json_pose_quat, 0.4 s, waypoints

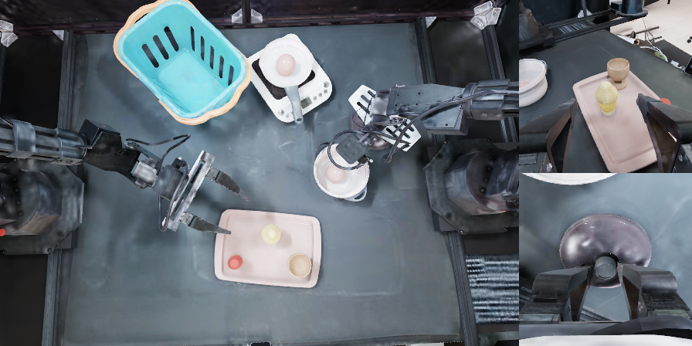R 150 -279 36, 17 -19 -97, 75 66 0, 26. L -44 41 113, -49 -85 -18, -86 50 -3, 64. Camera -94 4 739, 20 -2 -98, -4 -100 1
{"right": {"position": [0.150, -0.279, 0.036], "rotation": [0.118, 0.408, 0.904, -0.052], "gripper": 0.026}, "left": {"position": [-0.044, 0.041, 0.113], "rotation": [0.550, 0.374, -0.670, 0.329], "gripper": 0.064}}

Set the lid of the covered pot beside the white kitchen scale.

{"right": {"position": [0.149, -0.279, 0.034], "rotation": [0.118, 0.405, 0.905, -0.051], "gripper": 0.042}, "left": {"gripper": 0.065}}
